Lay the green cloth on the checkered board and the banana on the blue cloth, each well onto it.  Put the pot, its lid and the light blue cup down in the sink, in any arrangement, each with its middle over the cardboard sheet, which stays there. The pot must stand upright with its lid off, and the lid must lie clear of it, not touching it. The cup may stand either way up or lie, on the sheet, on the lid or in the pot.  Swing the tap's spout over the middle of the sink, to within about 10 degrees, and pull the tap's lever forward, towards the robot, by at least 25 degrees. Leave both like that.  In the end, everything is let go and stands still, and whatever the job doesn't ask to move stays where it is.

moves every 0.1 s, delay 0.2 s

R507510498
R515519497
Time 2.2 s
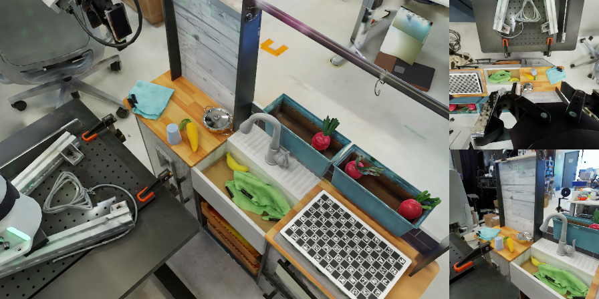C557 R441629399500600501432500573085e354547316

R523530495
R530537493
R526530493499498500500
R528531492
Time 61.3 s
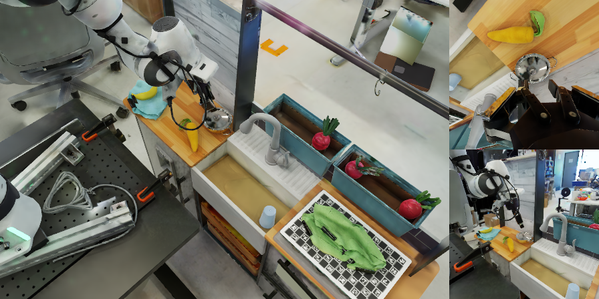C557 R489738449531595504486501599043e405595404

hold
hold
hold
hold
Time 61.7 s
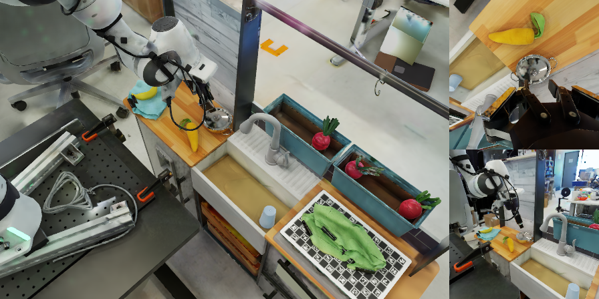C557 R489738448530595504486501599043e406594404

R503506500500500501500
R505513500500501503500
R509522500499502505500
R512529501499502506500
R514529503499501505500
R513531504499500503500
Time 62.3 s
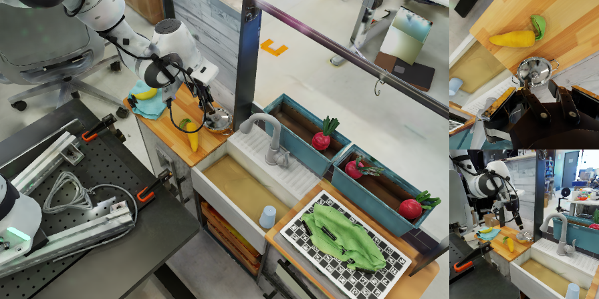C557 R489741447526596504489499599043e408596403

R510530505498500502500
R507529506
R505526506498499502500
R505523506
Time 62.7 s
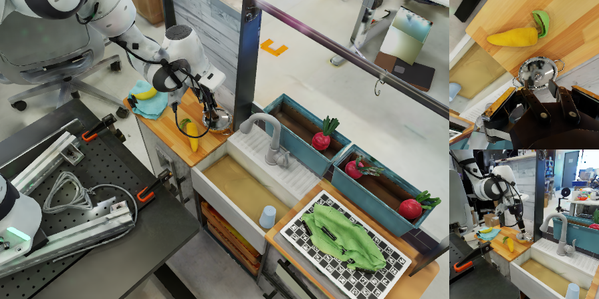C557 R491746447524597503490499599043e412600402

R505521505
R506520504
R505521504
R504520503
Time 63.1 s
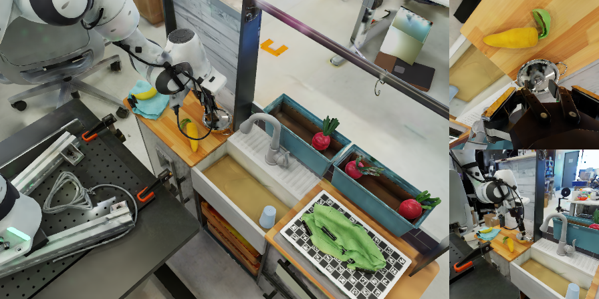C557 R491750447523597503490500599043e414603403

R504517503
R504514503
R504512504
R503511504
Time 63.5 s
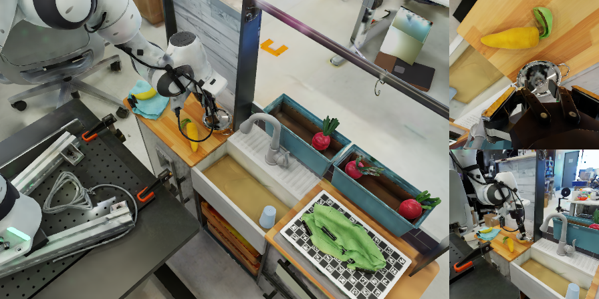C557 R492752447522597503490500599043e414605403

R503511503499499500460
R503510502499499500460
R502508501499500500462
R502504500500500500472
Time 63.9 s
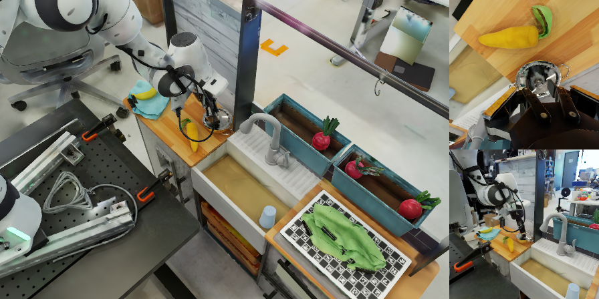C557 R492753448522597502489500599034e414606403

R500502498499500500482
R500502498499500500483
R500502498499500500483
R500502497
